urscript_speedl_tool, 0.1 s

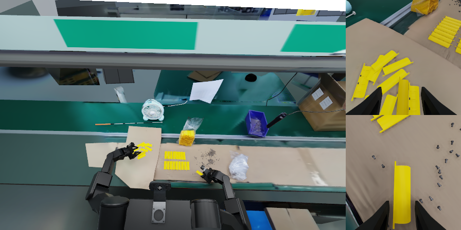R 258 1260 480, -45 81 38, 59 -5 80, 32. L -271 1174 650, 73 49 49, 56 0 -83, 49. Camera 1264, 1 75 67, 100 -1 0

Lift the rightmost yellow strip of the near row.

speedl(in_tool([0.001, 0.000, -0.006, 0.03, 0.02, -0.03]), a=5) # right
rq_move(192) # right
speedl(in_tool([0.000, 0.000, 0.000, 0.00, 0.00, 0.00]), a=5) # left
rq_move(128) # left
